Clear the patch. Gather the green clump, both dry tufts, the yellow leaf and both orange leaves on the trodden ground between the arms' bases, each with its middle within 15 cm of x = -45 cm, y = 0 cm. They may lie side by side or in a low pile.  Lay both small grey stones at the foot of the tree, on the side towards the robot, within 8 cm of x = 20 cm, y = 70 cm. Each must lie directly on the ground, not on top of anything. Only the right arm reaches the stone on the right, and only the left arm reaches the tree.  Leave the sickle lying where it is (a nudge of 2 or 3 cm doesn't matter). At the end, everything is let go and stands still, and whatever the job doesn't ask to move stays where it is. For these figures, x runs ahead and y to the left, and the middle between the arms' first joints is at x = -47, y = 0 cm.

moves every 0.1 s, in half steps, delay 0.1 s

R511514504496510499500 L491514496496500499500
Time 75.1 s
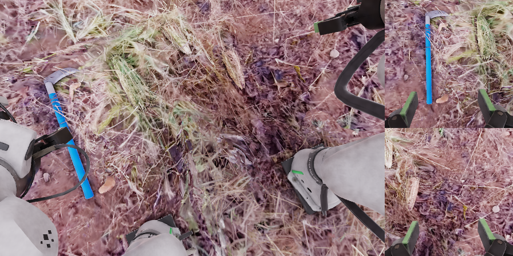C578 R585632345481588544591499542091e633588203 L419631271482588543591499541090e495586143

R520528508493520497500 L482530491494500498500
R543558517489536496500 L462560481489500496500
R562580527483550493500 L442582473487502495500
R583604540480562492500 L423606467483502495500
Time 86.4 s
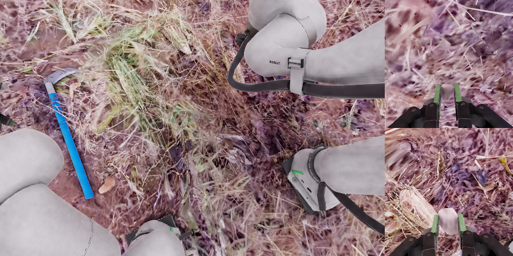C578 R548685345513599507596489475032e602561257 L330721302500600495593498463023e419601246

R419486347501446492490 L457538537512538498490
R434488338498438495490 L464526531511536500490
R444490333497432497490 L470520527511534500490
R461490329494424498490 L473514524510528502490
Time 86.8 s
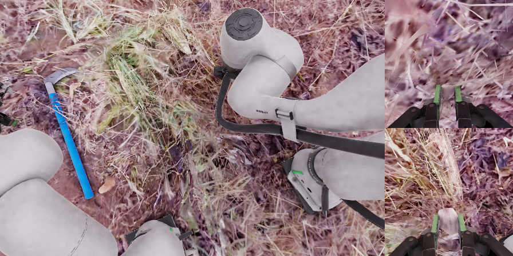C578 R533685322512599510599487505032e604562248 L328727304501600496586497449023e416607247

R470492327494420498490 L475512520510522502490
R484494324492416499490 L475508520510516502490
R491496322492412499490 L475506518510512502490
R501510324490408498490 L475502518509508504490
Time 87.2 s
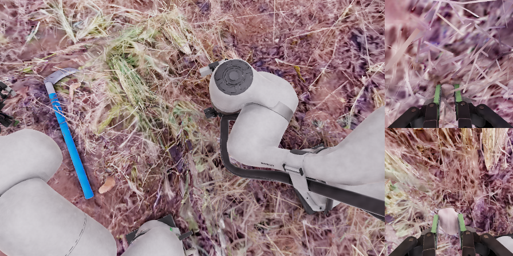C578 R526687295508599509588488547032e612563240 L328729305502600496582496443023e415609247

R508522329490406498490 L475500518507508503490
R514552340488406497490 L475498518507506503524
R514576351487404499490 L477498519508506501524
R514604368487406499490 L479498515508506501524
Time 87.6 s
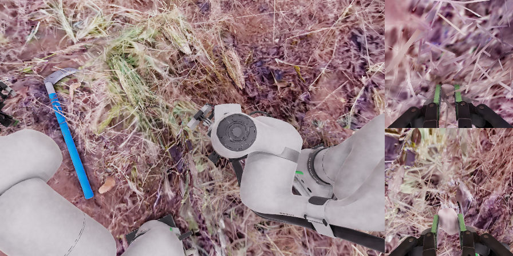C578 R527693270506600507555491583032e617563240 L327729306501600497581498442029e414609247

R512626378487406499490 L486500509506504500517
R510634399486410497490 L491502505504502501508
R509636413485412494490
R505620439487416495490 L505500504
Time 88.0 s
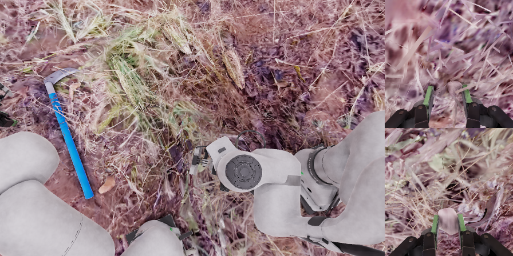C578 R529710255503600505511494599032e608562246 L324729307500600500580500440047e413610246

R500604457487418495490 L506500502
R497580471489428496490 L504498500
R494560483493438497490
R490540492494456498490 L503498497
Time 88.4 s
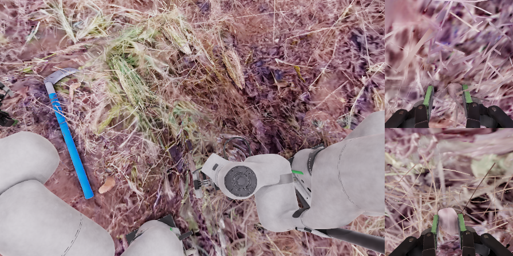C578 R530723249504600502473499596032e591563255 L325729307500600500580500440047e413611246

R488528497498468499490 L503498497
R487518499498480499490 L503498497
R488512502500488500490 L503498497
R488506502 L503498497
